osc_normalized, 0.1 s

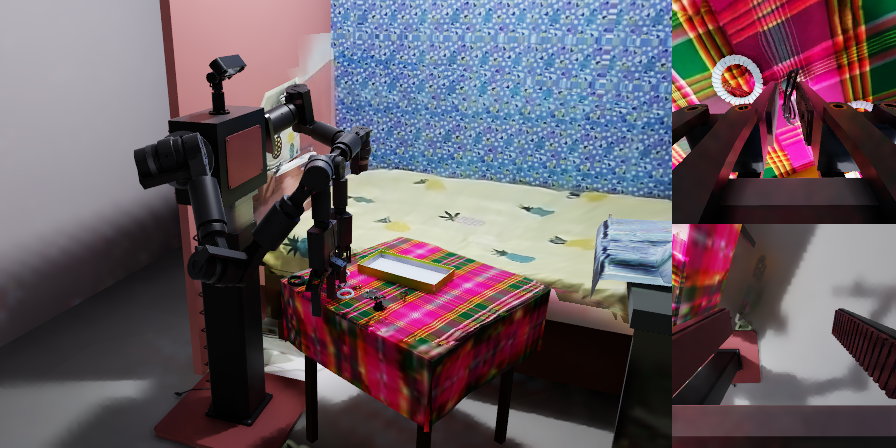R 451 -434 137, 2 0 -100, -1 -100 0, 86. L 361 -53 40, 1 0 -100, -69 72 0, 17. Camera 930 -1681 847, -32 88 -34, 94 34 0

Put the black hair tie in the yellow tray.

[0.000, 0.000, 0.000, 0.000, 0.000, 0.000, -1.00, 0.000, 0.000, 0.000, 0.000, 0.000, 0.000, 0.78]
